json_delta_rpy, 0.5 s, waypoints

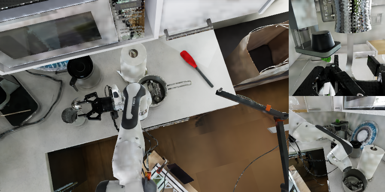R 560 -187 206, 58 81 6, -81 57 11, 58. Camera 230 -290 1294, 13 -14 -98, -73 -68 0

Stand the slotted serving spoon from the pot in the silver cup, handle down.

{"arm": {"position": {"x": -25.3, "y": -38.0, "z": 6.8}, "rotation": {"roll": -0.3, "pitch": -0.2, "yaw": 0.3}, "grip": 0.95}}
